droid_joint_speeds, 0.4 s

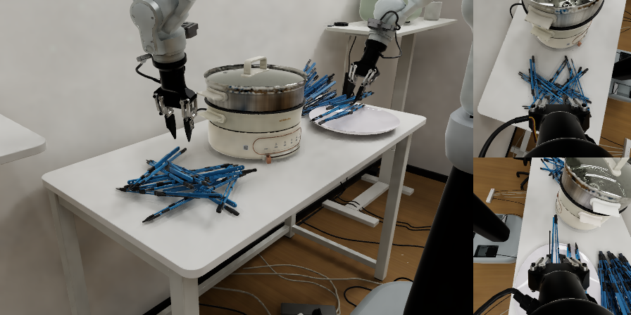R joints 52 35 -124 91 48 4 -35, 458 -268 114, 11 44 -89, 99 -2 11, 24. L joints -55 -53 135 -73 -73 3 42, 549 365 146, 10 -20 -97, -96 -29 -3, 36. Camera -132 948 483, 61 -69 -40, -75 -66 0

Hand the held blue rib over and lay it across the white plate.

[-0.27, 0.01, 0.10, -0.40, 0.00, 0.26, -0.14, 1.00, 0.42, 0.00, -0.13, 0.64, -0.07, -0.15, 0.29, 0.59]
